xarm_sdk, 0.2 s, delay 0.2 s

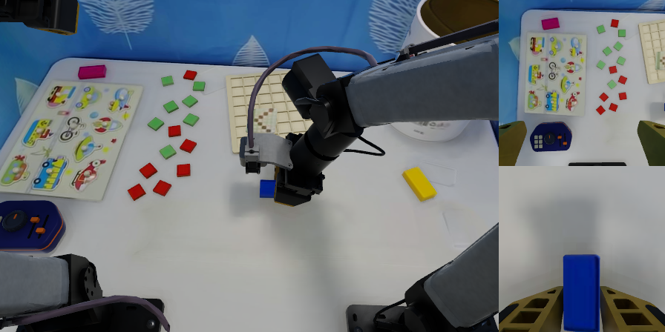R 223 -39 18, 0 40 -91, 100 -2 -1, 27. L 269 271 300, 45 0 -89, -1 -100 -1, 94. Camera -81 -12 539, 55 4 -83, 4 -100 -3
right.set_servo_cartesian([222.9, -39.0, 18.4, -179.2, -23.9, 88.8])
right.set_gripper_position(245)
left.set_servo_cartesian([269.2, 271.2, 300.2, -179.7, -26.6, -0.9])
left.set_gripper_position(850)

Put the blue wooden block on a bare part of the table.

right.set_servo_cartesian([222.3, -39.4, 16.8, -179.3, -23.4, 88.9])
right.set_gripper_position(123)
left.set_servo_cartesian([269.2, 271.2, 300.3, -179.7, -26.6, -0.9])
